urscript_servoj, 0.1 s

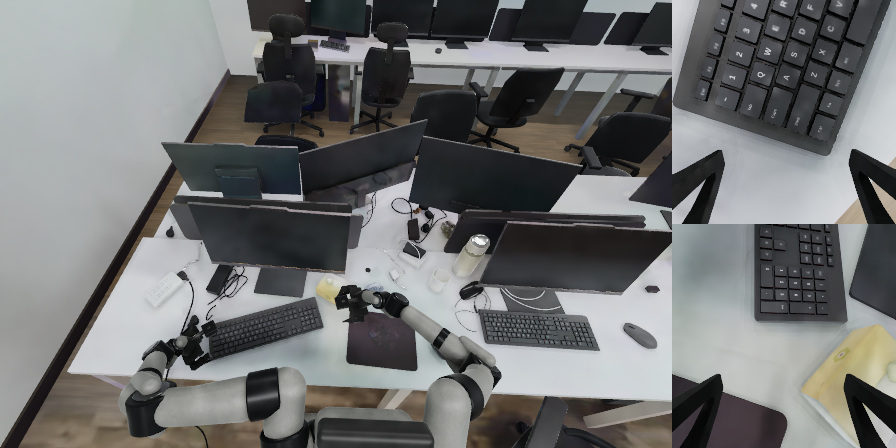R joints -33 37 -50 -106 -6 14 -57, 435 43 107, -2 63 -78, 92 31 23, 89. L joints -30 91 -61 -79 33 -10 -44, 280 529 44, 22 -26 -94, -77 -64 -1, 89. Camera -50 76 1176, 64 1 -77, 5 -100 3
servoj([-0.5832, 0.6479, -0.8770, -1.8550, -0.1046, 0.2472, -0.9967]) # right
rq_move(2) # right
servoj([-0.5231, 1.5920, -1.0651, -1.3761, 0.5829, -0.1750, -0.7604]) # left
rq_move(2) # left

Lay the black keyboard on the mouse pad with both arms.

servoj([-0.6466, 0.4804, -0.9674, -1.7405, -0.0337, 0.4724, -0.9083]) # right
